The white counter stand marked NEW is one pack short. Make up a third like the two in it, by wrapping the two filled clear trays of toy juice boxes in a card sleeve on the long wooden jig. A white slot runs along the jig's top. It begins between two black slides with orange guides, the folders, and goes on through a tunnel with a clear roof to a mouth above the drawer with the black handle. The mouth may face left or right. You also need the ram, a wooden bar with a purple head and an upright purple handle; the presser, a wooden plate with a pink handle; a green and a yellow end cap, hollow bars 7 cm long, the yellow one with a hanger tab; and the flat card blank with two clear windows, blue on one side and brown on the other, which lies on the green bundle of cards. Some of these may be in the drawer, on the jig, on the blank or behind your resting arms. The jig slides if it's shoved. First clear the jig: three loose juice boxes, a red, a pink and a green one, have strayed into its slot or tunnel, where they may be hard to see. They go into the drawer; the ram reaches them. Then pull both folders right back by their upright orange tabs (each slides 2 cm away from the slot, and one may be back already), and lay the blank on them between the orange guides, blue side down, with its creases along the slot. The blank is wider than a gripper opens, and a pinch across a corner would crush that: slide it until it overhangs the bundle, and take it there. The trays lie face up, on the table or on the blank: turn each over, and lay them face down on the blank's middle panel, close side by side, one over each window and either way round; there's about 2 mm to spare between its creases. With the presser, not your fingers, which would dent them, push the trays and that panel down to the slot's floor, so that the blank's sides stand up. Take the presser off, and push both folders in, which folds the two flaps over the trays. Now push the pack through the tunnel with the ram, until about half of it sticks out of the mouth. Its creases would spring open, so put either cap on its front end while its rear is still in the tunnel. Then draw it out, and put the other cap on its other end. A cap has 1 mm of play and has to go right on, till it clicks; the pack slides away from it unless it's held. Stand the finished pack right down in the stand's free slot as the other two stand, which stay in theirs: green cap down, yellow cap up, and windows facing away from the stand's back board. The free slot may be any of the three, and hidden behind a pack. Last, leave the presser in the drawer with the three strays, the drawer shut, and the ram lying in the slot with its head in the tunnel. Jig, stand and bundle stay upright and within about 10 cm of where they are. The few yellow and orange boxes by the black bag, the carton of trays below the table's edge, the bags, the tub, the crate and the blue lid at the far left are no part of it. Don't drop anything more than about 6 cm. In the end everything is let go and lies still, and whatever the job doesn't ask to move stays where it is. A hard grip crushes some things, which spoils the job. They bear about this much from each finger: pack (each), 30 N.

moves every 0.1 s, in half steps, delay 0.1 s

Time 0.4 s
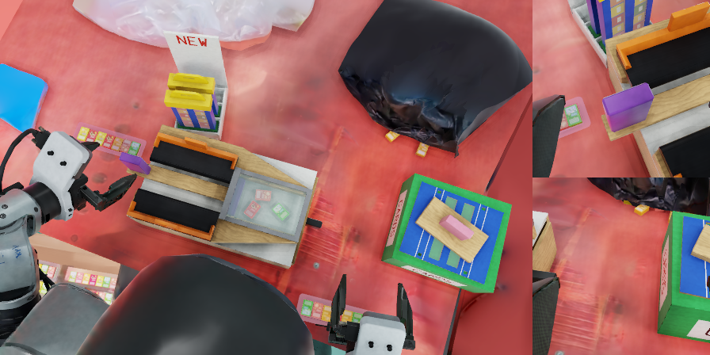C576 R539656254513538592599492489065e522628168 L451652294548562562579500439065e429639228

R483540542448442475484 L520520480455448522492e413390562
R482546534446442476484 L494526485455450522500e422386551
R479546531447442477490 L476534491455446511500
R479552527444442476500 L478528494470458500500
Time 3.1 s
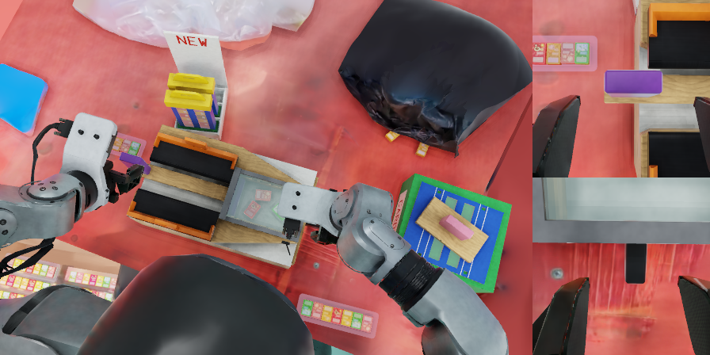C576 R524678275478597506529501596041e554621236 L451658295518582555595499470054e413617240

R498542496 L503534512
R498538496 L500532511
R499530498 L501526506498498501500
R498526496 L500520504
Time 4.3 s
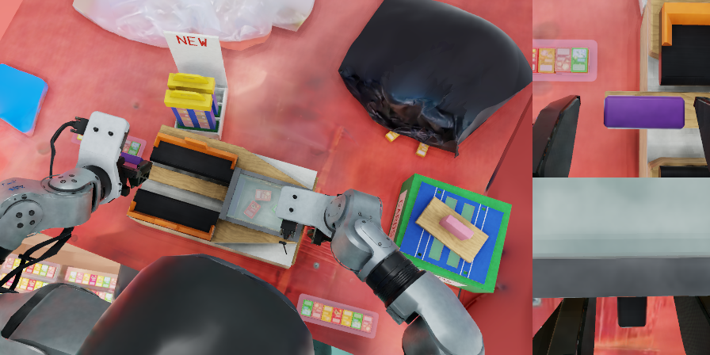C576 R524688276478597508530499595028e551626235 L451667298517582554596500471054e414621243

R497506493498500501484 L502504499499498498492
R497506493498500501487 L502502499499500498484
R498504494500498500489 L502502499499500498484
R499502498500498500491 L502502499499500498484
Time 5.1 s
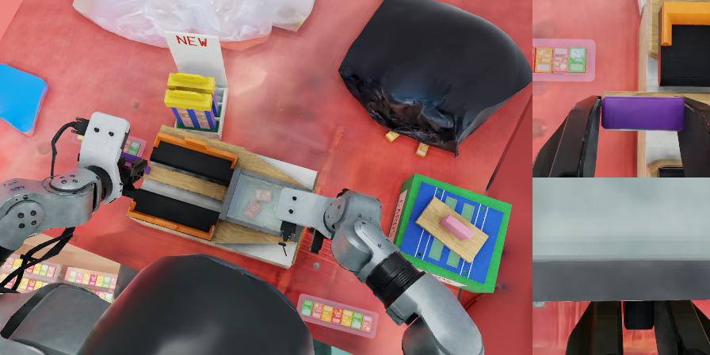C576 R523688275478597507530500595012e551626235 L451667298518582554596499471034e414621242

hold
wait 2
R515502494498500494490
R530502489495500489490
R555500481492500477490
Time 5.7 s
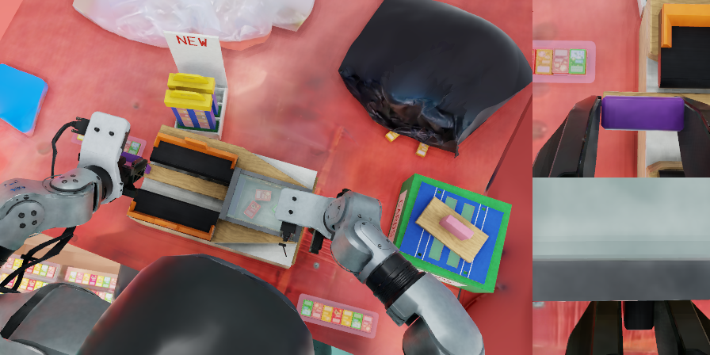C576 R524688275478597507529499596012e551625235 L451667299518582554596499471034e414621242

R577500475489502470490
R587500473487502466490
R583500475488502468490
R561500480491502475490
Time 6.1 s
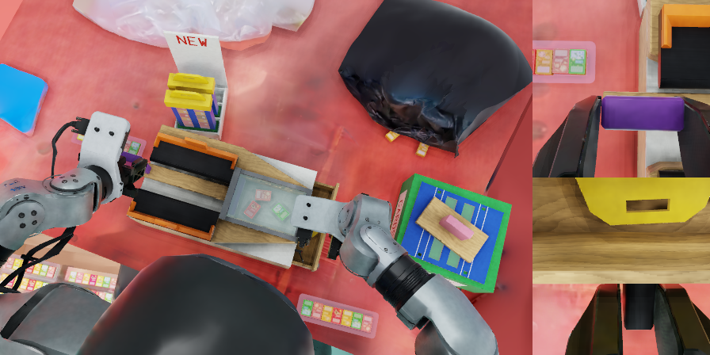C576 R536689271495600502529499596012e554623235 L451667299518582554596499471034e414621242

R554498483493502479490
R549498483492502482490
R547498484492502482490
R542498486493502483490
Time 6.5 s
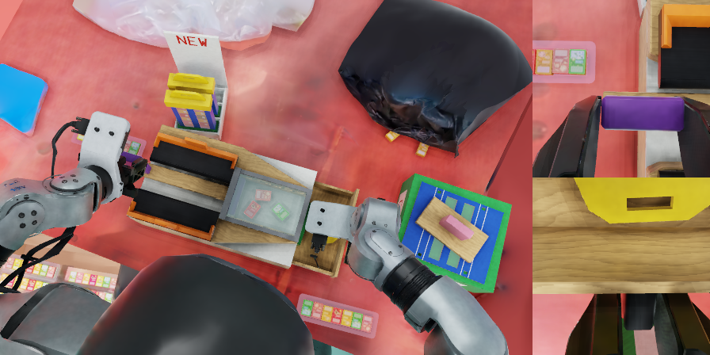C576 R542689270504600500528499596012e555621234 L451667299518582554596499471034e414621242

R535498489494502487490
R530498489496502491490
R528498490495502493490
R528498490
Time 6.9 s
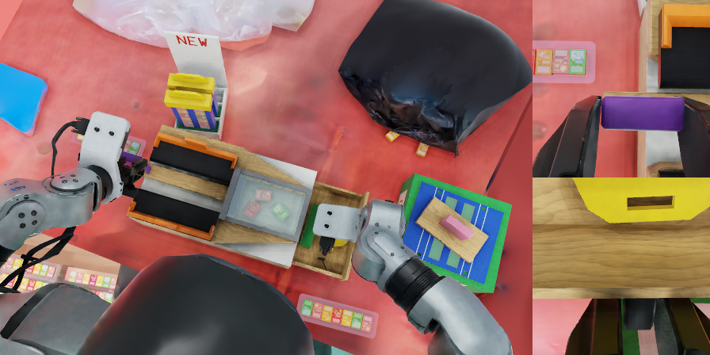C576 R547688268510599498529499596012e556621234 L451667299518582554596499471034e414621242

R523498492
R523498492
R523498492
R521498493
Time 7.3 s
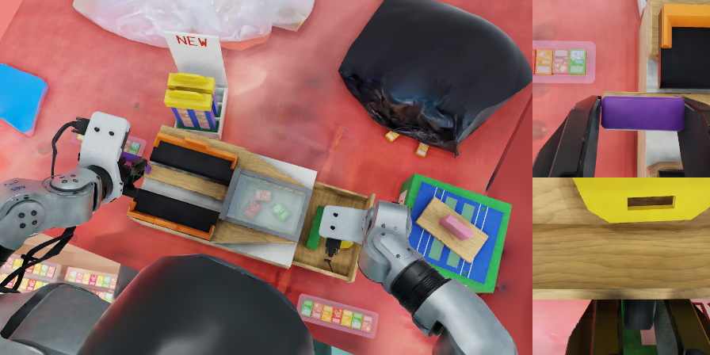C576 R549688268511599498528499596012e557620233 L451667299518582554596499471034e414621242

R515498494
R511498495
R511498495
R511498495499502498528
R511498495499502498528
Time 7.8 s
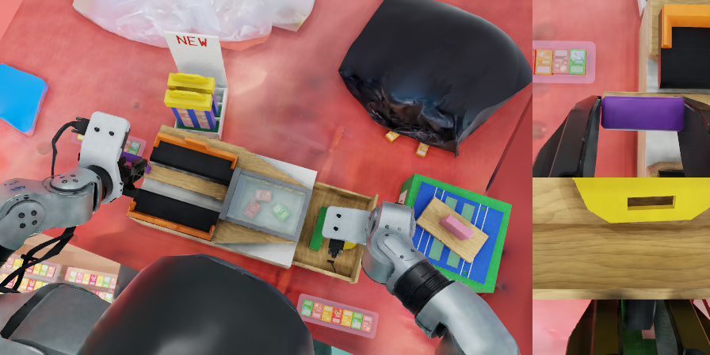C576 R550689267511599497528499596015e557620233 L451667299518582554596499471034e414621242

R506498499499502498521
R502496504
R502496506
R501496506
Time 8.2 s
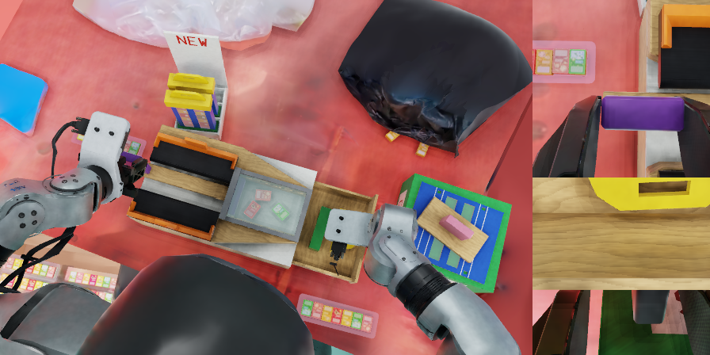C576 R551689266511599496529501596039e557620232 L451667299518582554596499471034e414621242

R501496506
R500498504
hold
hold
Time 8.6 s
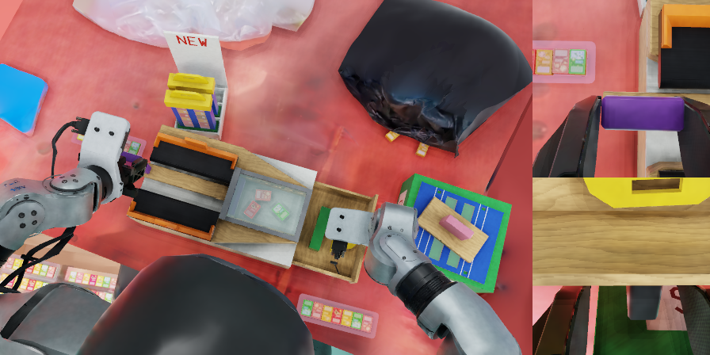C576 R551688267512599496529500596039e558619233 L451667299518582554596499471034e414621242

hold
R496472502
R494446502
R466426508502500506500
R442422512502502510500
R424452516503504516540
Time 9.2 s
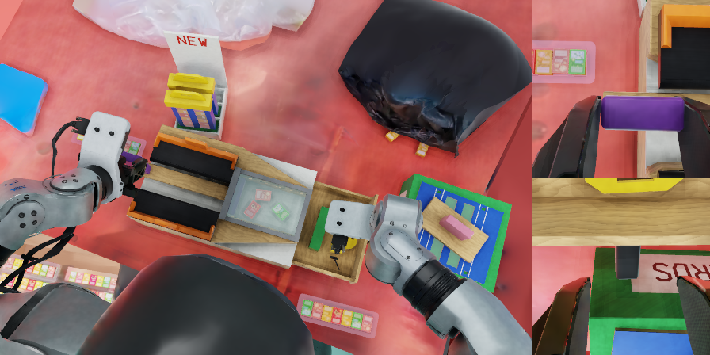C576 R549679269512599498529498596039e559616234 L451667299518582555596499471034e414621243

R425486513504506518540
R433504512503506516527
R448506510504506514508
R464504507502504510500
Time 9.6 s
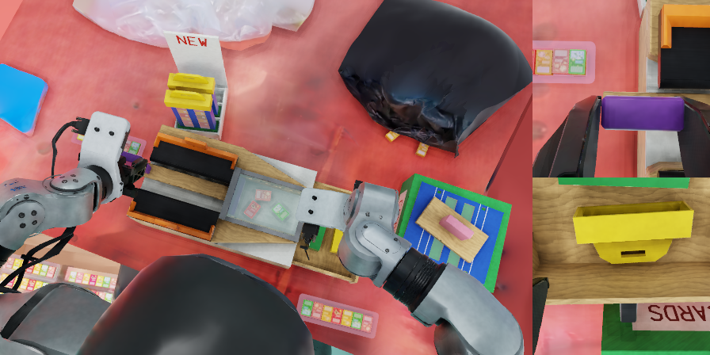C576 R535675272501600501531499595080e555616238 L451667299518582555596499471034e414621243

R473510503502504510500
R477514501500504509500
R478514499500504509500
R482512499501504508500
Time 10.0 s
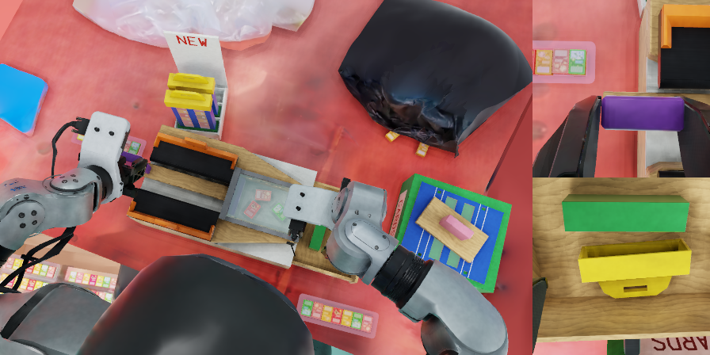C576 R531676273497600502532499595081e554618238 L451667299518582555596499471034e414621243

R482512499501502508500
R482512499501502508500
R482512499501502508500
R484510498501500506500
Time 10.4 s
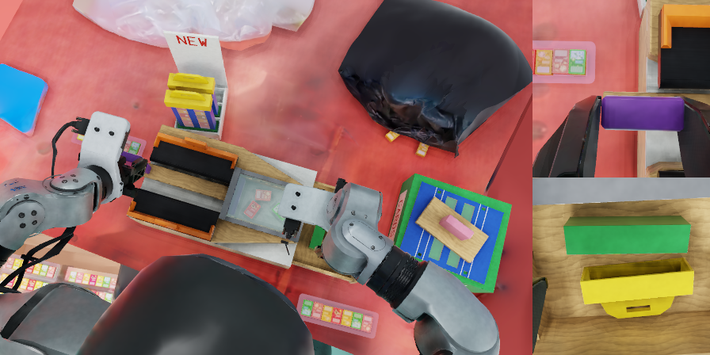C576 R528678273494600503534499594081e553620238 L451667299518582555596499471034e414621243

R488506498
R492504497
R496502495
R496502495
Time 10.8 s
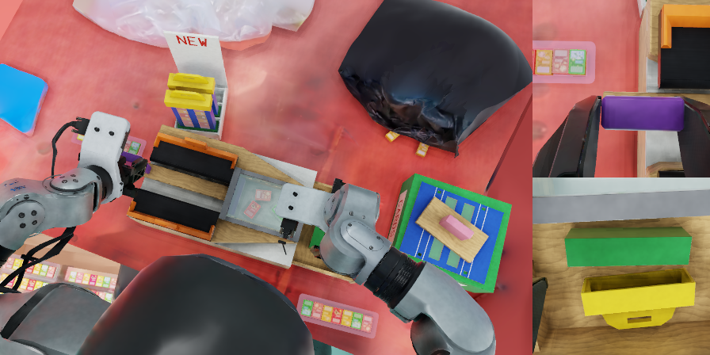C576 R527679273492600504534499594081e552621238 L451667299518582555596499471034e414621243

R496502495
R496504495
R497502497
hold
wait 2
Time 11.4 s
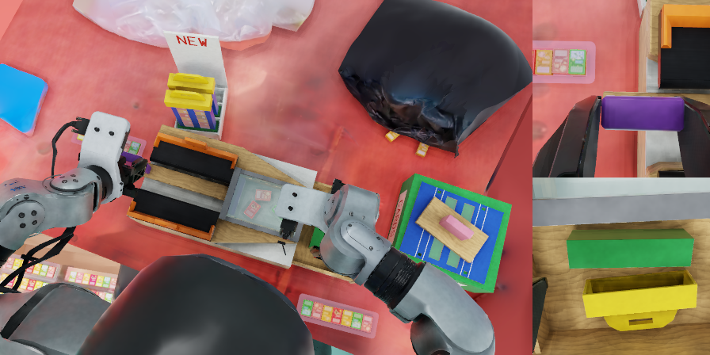C576 R527679273492600504534499594081e552622238 L451667299518582555596499471034e414621243

R497512499
R497524499
R500534500
R501534502498498501500
R503532501
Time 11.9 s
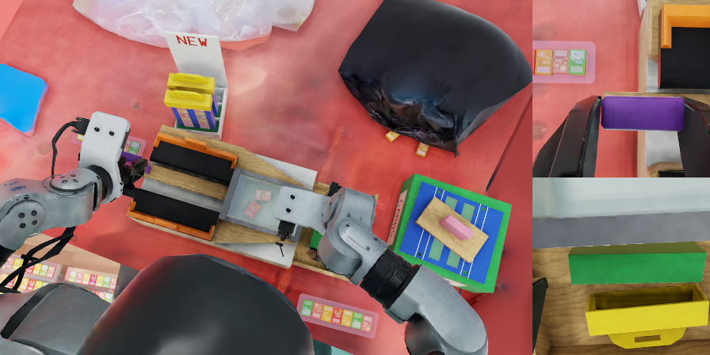C576 R526683273490599503534501594081e551624237 L451667299518582555596499471034e414621243

R503526503
R504518500
R503514501
R502516499
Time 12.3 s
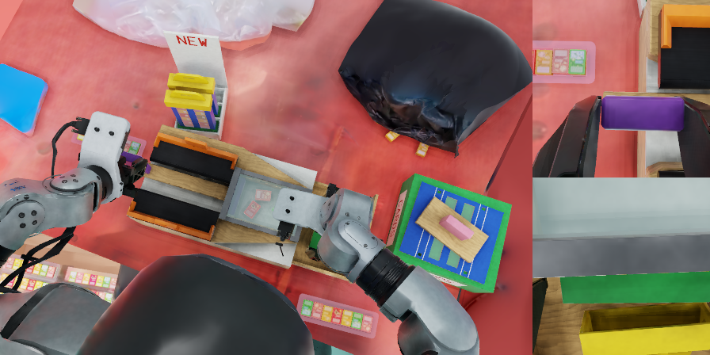C576 R526687273489599503533501594081e550626237 L451667299518582555596499471034e414621243

R503518501
R504518500
R504518498
R504512498
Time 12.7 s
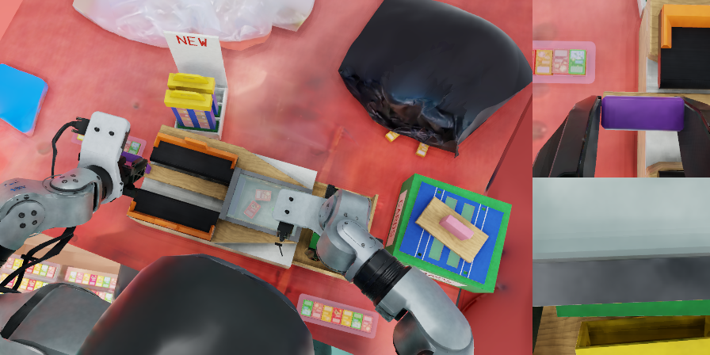C576 R526689273489599503534501594081e549627237 L451667299518582555596499471034e414621243

R504506498
R504504498499498498492
R502504499499498498492
R504504498498500496484
